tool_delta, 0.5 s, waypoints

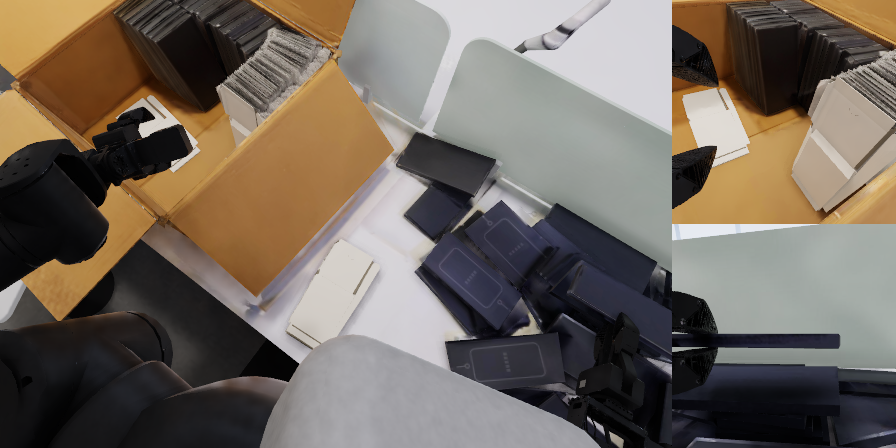R 515 738 76, 50 27 82, -17 96 -22, 12. L -348 677 424, 1 72 69, 27 67 -69, 60. Camera 900, 0 94 33, 100 0 0

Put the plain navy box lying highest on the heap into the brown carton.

R310460463506463494496 L592543382524550535491
